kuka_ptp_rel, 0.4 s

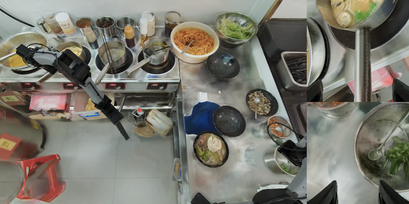R joints -8 111 104 -64 -2 -4, 437 -460 171, 32 -1 -95, -8 -100 -1, 45. L joints 109 96 79 -43 23 93, -71 814 175, 22 56 -80, 23 -82 -52, 77. Camera -88 -91 965, 31 31 -90, 70 -72 0

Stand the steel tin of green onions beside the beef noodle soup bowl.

R: PTP_REL {A1 0.17, A2 2.51, A3 2.33, A4 -0.29, A5 0.36, A6 -0.01}
R: GRIP(43.9)
L: GRIP(77.6)
